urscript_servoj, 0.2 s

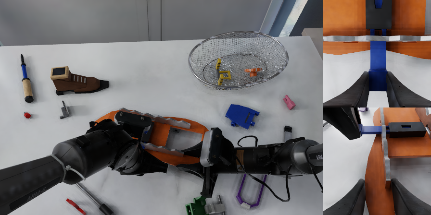R joints 10 123 -46 -77 -56 21, 334 -69 37, 24 84 -49, 96 -27 0, 32. L joints -43 113 -69 7 37 -32, 326 48 47, 25 -7 -97, -29 -96 -1, 22. Camera 83 -6 643, 56 -2 -83, -3 -100 0
servoj([0.1738, 2.1390, -0.7992, -1.3425, -0.9825, 0.3584]) # right
rq_move(173) # right
servoj([-0.7511, 1.9719, -1.2084, 0.1264, 0.6531, -0.5576]) # left
rq_move(200) # left

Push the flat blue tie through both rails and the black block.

rq_move(255) # right
servoj([-0.7363, 1.9983, -1.2559, 0.1130, 0.6808, -0.5414]) # left
rq_move(255) # left
